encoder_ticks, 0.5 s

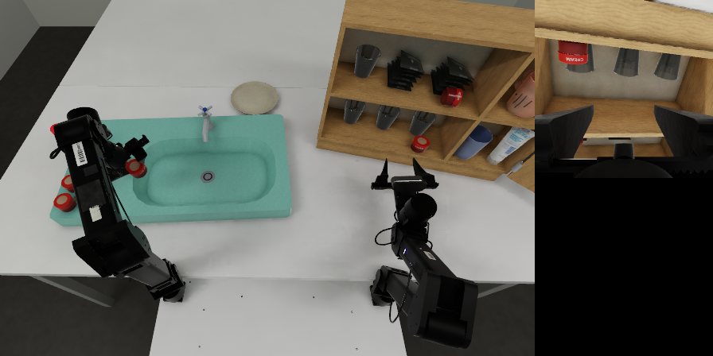R joints -15 58 12 51 -11 -8, 326 -351 128, 99 -6 9, 7 99 -14, 73. L joints 29 84 91 -80 13 -11, 277 400 162, 36 -7 -93, -54 80 -27, 48. Camera -193 29 837, 54 1 -84, 1 -100 0
1873,2711,2183,2630,1927,1952,73,2377,3005,3086,1132,2194,1926,48

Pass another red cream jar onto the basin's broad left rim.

1745,2963,2296,2717,1909,2037,74,2491,3162,3121,1159,2123,1807,35
